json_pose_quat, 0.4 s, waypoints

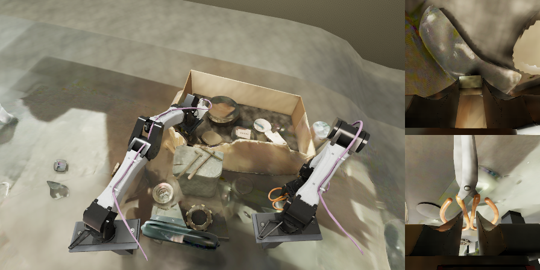R 169 -403 57, 5 6 -100, -95 -32 -6, 22. L 528 31 113, 39 -21 -90, -71 -69 -15, 35. Camera -197 -6 1133, 56 -3 -83, -5 -100 0
{"right": {"position": [0.169, -0.403, 0.057], "rotation": [0.040, -0.812, 0.582, 0.000], "gripper": 0.022}, "left": {"position": [0.528, 0.031, 0.113], "rotation": [0.016, 0.891, -0.395, 0.226], "gripper": 0.035}}

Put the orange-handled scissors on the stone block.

{"right": {"position": [0.171, -0.403, 0.060], "rotation": [0.039, -0.815, 0.578, -0.005], "gripper": 0.000}, "left": {"position": [0.530, 0.032, 0.115], "rotation": [0.016, 0.891, -0.393, 0.229], "gripper": 0.000}}
